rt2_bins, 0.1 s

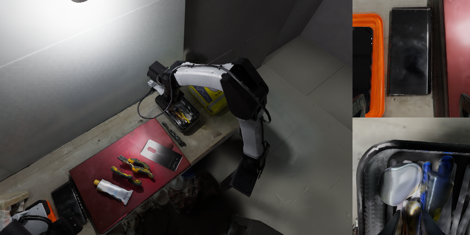R 413 -365 40, 16 -3 -99, -21 -98 -1, 19. L 441 188 119, 47 -19 -86, -38 -92 0, 85. Camera 152 3 759, 25 -41 -88, -86 -52 0

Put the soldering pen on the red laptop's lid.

0 129 128 130 128 126 128 206 128 128 128 128 128 128 34
